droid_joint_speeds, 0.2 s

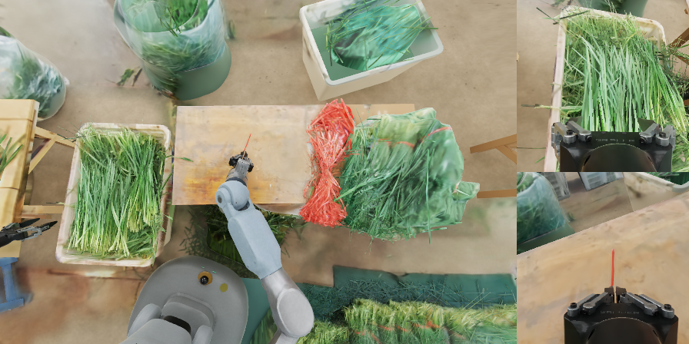R joints 14 73 -57 65 116 -20 47, 743 -1 549, 64 16 -75, 4 -98 -17, 5. L joints 12 37 59 -104 -102 25 23, 226 597 595, 46 -11 -88, 24 -94 24, 89. Camera 544 -134 1495, 15 5 -99, 35 -94 0

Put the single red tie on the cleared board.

[-0.06, 0.36, 0.15, -0.34, -0.07, -0.04, 0.02, 1.00, 0.00, 0.00, 0.00, 0.00, 0.00, 0.00, 0.00, 0.13]
